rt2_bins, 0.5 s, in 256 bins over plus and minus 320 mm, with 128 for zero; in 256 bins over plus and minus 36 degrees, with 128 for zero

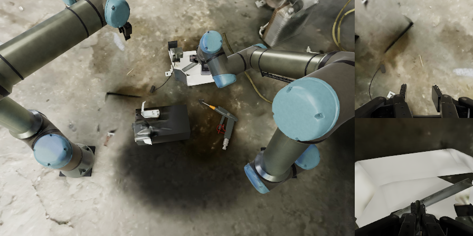R 468 -113 105, 41 1 -91, -2 100 0, 7. L 471 221 287, 0 0 -100, 80 60 0, 42. Camera -169 -2 976, 37 0 -93, 1 -100 0

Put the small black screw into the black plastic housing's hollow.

0 128 128 117 128 128 130 255 128 128 128 128 128 128 132
